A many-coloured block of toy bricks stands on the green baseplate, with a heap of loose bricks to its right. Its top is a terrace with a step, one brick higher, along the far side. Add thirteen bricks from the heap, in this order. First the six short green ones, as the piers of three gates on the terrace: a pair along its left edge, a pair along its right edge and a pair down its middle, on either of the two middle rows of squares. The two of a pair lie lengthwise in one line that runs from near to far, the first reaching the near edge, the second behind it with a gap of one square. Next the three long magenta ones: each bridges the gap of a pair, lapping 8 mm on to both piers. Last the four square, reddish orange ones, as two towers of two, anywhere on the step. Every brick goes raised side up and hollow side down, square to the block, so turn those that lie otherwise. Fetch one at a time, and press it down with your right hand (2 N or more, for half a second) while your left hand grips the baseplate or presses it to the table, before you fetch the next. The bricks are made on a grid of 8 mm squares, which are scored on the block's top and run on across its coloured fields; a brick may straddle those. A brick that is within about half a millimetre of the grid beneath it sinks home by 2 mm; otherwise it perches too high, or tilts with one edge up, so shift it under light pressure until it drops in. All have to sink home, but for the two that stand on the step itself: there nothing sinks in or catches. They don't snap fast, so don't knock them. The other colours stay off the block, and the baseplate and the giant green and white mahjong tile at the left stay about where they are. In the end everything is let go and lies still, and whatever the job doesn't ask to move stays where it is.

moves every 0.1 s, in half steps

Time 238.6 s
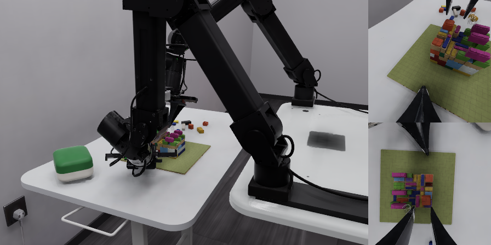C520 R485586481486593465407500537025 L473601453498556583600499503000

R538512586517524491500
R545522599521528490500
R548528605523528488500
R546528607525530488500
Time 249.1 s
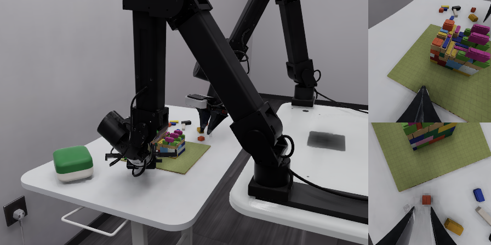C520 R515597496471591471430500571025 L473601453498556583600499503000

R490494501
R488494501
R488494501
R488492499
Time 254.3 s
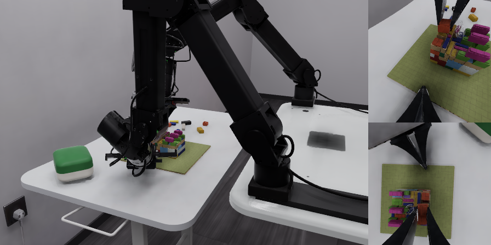C520 R479586472490591460407506536015 L473601453498556583600499503000

R504504498
R504502498
R504500498
R504500498
R504500498
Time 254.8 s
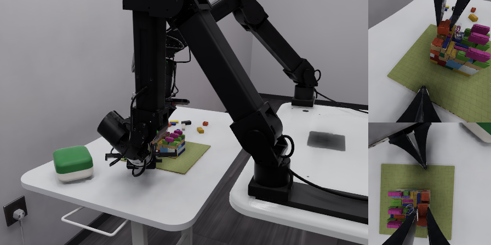C520 R479586472490591460407506536015 L473601453498556583600499503000

R504500498
hold
hold
hold
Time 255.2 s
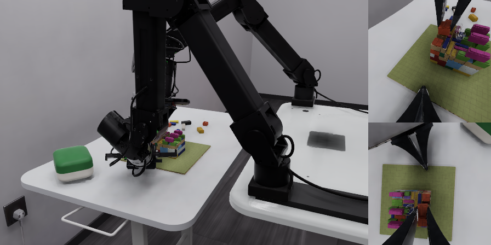C520 R479586472491591459407506535015 L473601453498556583600499503000

R502504500 L500506500
R502508500500500502500 L500512500
R500508500 L502518498498500498500
R498504500 L504520494494498496500
R496502500 L505522490492496497500
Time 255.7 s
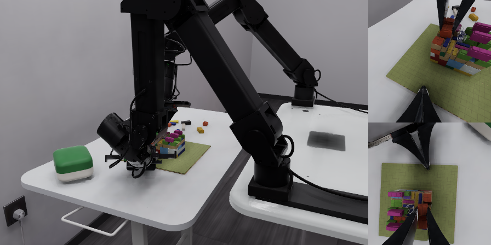C520 R480588472491591459407507535014 L473601453499556583600499503000

R496504500 L507528485488496495500
R500508504502502500500 L507528485488496495500
R505514508504502498500 L507526485488496495500
R509522511508502495500 L507526485490496495500
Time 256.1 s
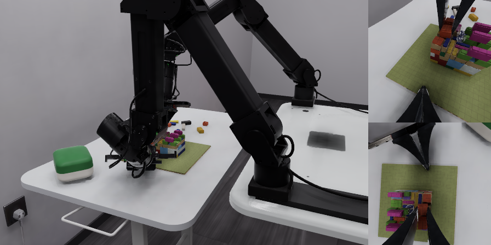C520 R480588471490590458407507535014 L473601453499556583600499502000

R513528515512502493500 L507526485490496495500
R513526515512502493500 L507526485490496495500
R513524513510502493500 L507526485490496495500
R513524513510502495500 L507524487488494495500
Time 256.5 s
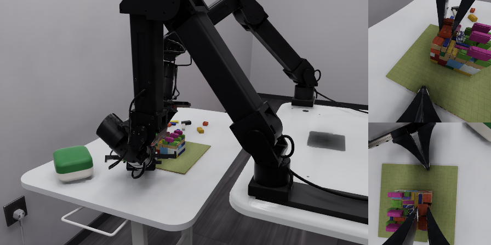C520 R480588471490590458407507535014 L473601453499555583600499502000

R513524513510502495500 L507524487488494495500
R513524513510502493500 L503516492492496497500
R513524513510502493500 L500506496496498500500
R507514508508502495500 L500498498498500500500
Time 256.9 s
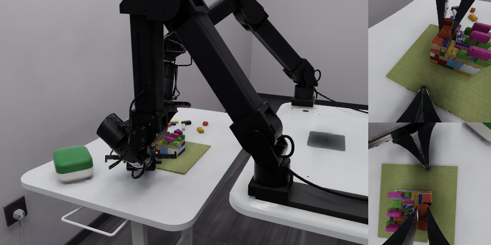C520 R480588471490590457407507535014 L473601453499555583600499502000

R498504502504500500500 L500492500498500500500
R496500502502500502500 L500490500
R496496500 L498490500
L498490502
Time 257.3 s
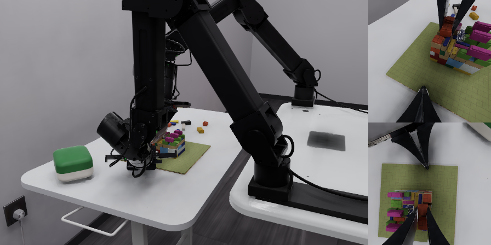C520 R480588471491590458407507535014 L473601452499558582600498503000

L498492502
L498492504
L496490504
L496490504
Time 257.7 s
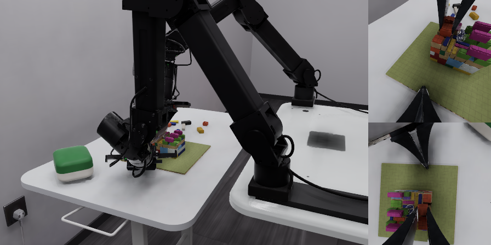C520 R480588471491591459407507535014 L473601452499558582600498503000

L498492504
L498492504
L496492504
L496492504
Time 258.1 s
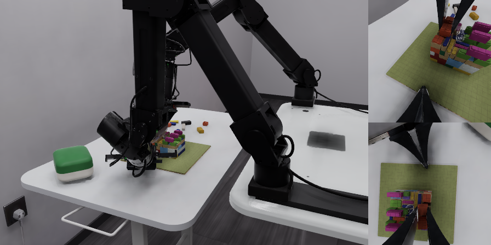C520 R480588472490591459407506535014 L473601452498558582600498503000

L498494504
L500496502
hold
hold
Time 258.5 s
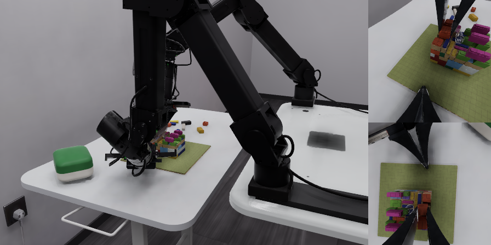C520 R480588472490591459407506535014 L473601453499557582600498503000

hold
hold
R500500500498500502514
R500500500498500502510
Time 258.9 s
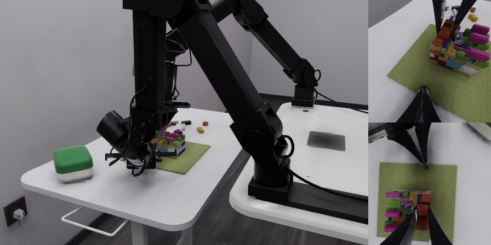C520 R480589472490591459407506536021 L473601453499557582600498503000

R502490498498500500506
R500480496
R502470496
R502464496
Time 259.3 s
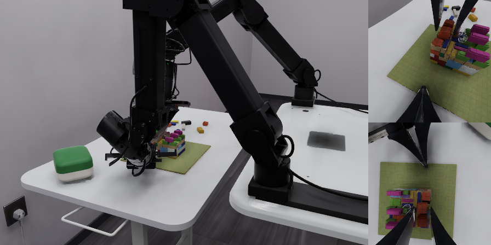C520 R480587472490591460407506536025 L473601453499557582600499503000

R503464512498500504500
R504468526498500506500
R506486560500498506500
R506500590501498508500
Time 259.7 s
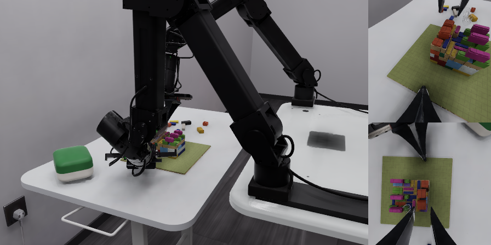C520 R481585480489591461407504536025 L473601453499557582600499503000

R508516614501496508500
R507522622499494510500
R509528622497494508500
R509528622496494506500
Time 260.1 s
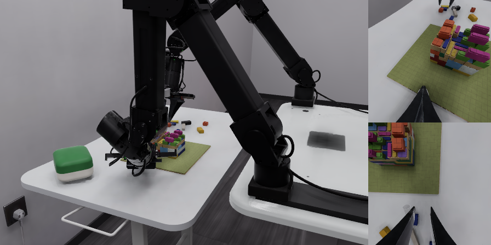C520 R483591506486592463407500537025 L473601453499557582600499503000

R510526612496492506500
R511528601496492504500
R513526571494492500500
R509516545494494500500
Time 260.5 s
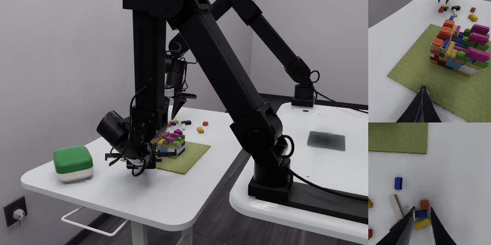C520 R485596526485592463407499536025 L473601453499557582600499503000

R503502514494494502500
R502496496494496502500
R501494488494496500500
R501496488494498500500
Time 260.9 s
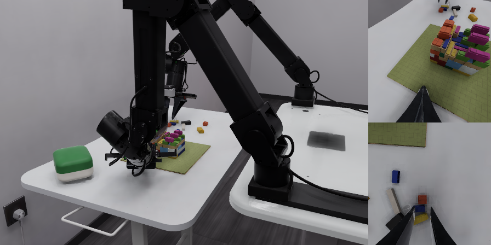C520 R485597528485592463406498535025 L473601453499557582600499503000

R501496488494498500500
R501496488494498500500
R503498490
R502498496
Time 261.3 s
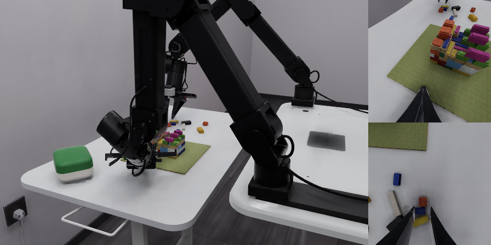C520 R484596527485591461406499534025 L473601453499557582600499503000

hold
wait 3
R500506500
R500512500
R500520496
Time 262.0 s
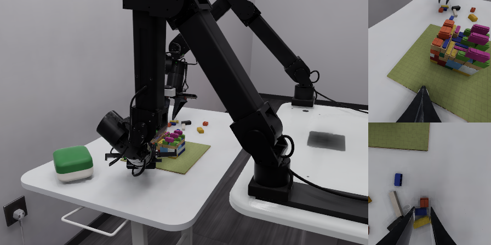C520 R485597527485591460406499534025 L473601453499557582600499503000

R498522494
R495520492
R495518492
R498512496
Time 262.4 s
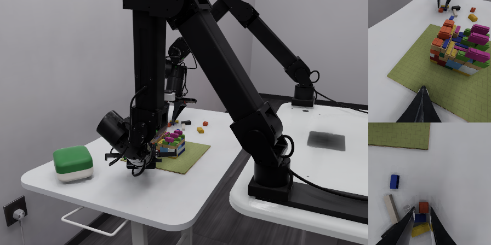C520 R485600525485591460406499533025 L473601453499557582600499503000

R498508498
R498504498
hold
hold
hold
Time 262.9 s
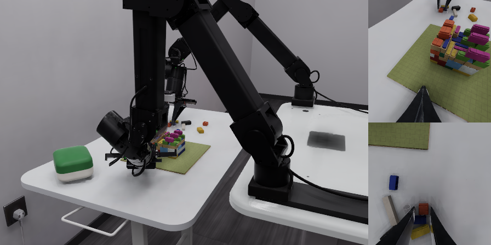C520 R484601525485591460406499533025 L473601453499557582600499503000

hold
hold
hold
hold
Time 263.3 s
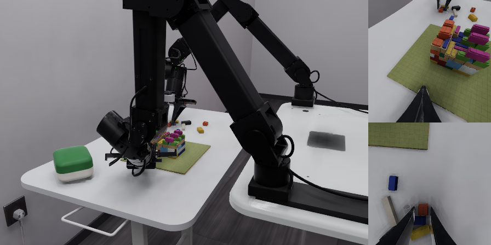C520 R484601525485591460406499534025 L473601453499557582600499503000

R500502502500500500485
R500502502500500500485
R500500502500500500491
R500500502500500500495
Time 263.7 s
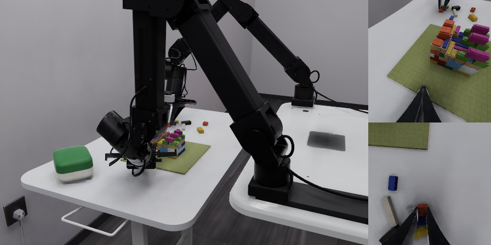C520 R484601525485591460406499534015 L473601453499557582600499503000

R502500502500500500495
R500500500500500500495
R500496500500500500505
R500490500
R501482492
R499476486
R497464456498500500500
R495458430496500498500
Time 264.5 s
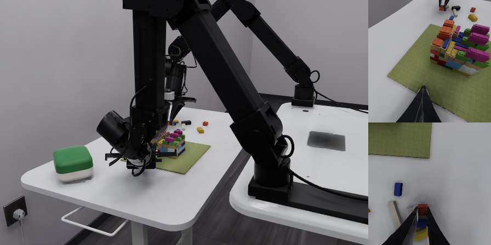C520 R484598520486590460406500533014 L473601453499557582600499503000

R495450398494500498500
R494446380492502499500
R491442370490502499500
R489442370490504499500
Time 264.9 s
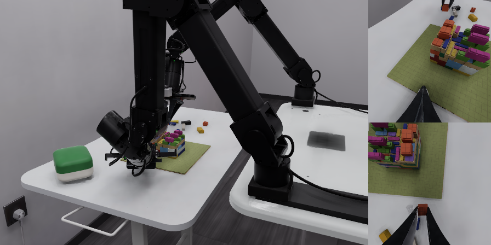C520 R483589498488589456405503532014 L473601453499557582600499503000

R492446380490504499500
R492450390492504499500
R494464420492504499500
R494476444494504496500
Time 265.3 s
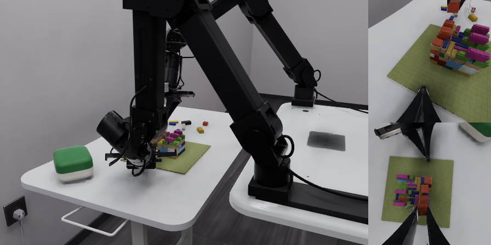C520 R482582478488587453405505532014 L473600453499557582600499503000

R496490474496504498500
R497500490
R498502494
R498498496
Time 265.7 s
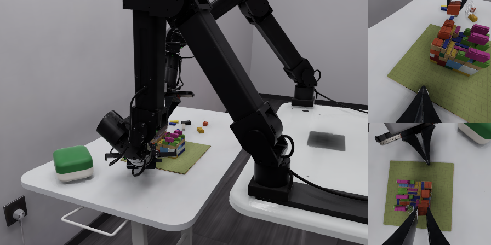C520 R482582477488587452406506534014 L473600453499557582600499503000

R498498496
R498498496
R498498496
R498498496
R498498496
hold
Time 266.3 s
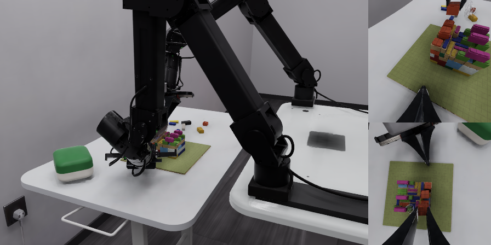C520 R482582477488587452406506534014 L473600453499557582600499503000

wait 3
R498504500 L500506500
R498508500500502502500 L500512500
R500510500 L502518498498498498500
R500512500 L504520494496498496500
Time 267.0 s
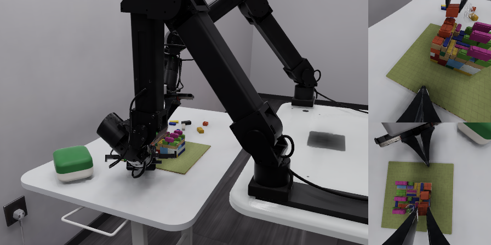C520 R482584476487586451406505535014 L473601453499556583600499502000

R500510500 L505522490492496497500
R500510502 L507528485488494495500
R502510502 L505528484488494495500
R502510502 L507526485487494493500
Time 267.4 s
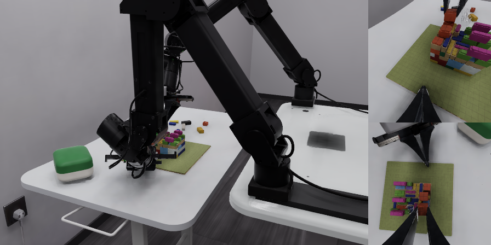C520 R481585476487586451406505535014 L473601453499555583600499502000

R504514506504500498500 L507526485487496493500
R509518507506500496500 L507526485487496493500
R513524511508500493500 L507526485487494493500
R519532515511502491500 L507526485488494495500
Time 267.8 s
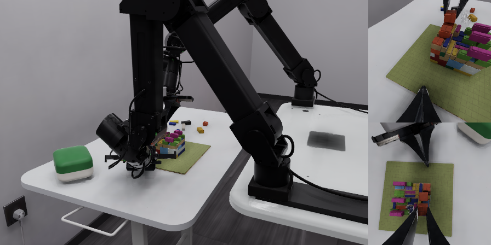C520 R481585476486586451406505535014 L473601453499555583600499502000

R517530515511502491500 L507524485488494495500
R517528515509502491500 L505522486488496497500
R517528513509502491500 L505524488488496495500
R517528515509502491500 L505524488488494495500
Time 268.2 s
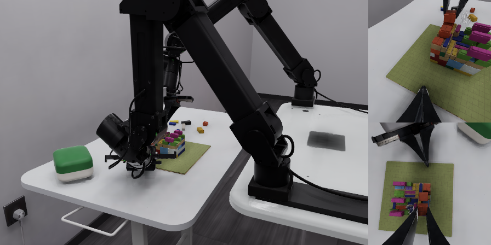C520 R481585476486586451406505535014 L473601453499555583600499502000

R517528515509502491500 L503514492492496497500
R517528515509500491500 L500504496496498500500
R509514509506500496500 L500498498498498500500
R502504504504500500500 L500492498498500500500
R500500502502500500500 L500490498
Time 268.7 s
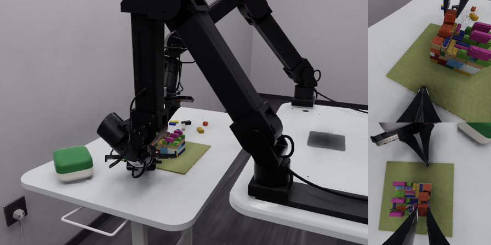C520 R481585476487586451406505535014 L473601453499557582600499503000

R500498502502500500500 L498490500
L498490502
L496492502
L496490504
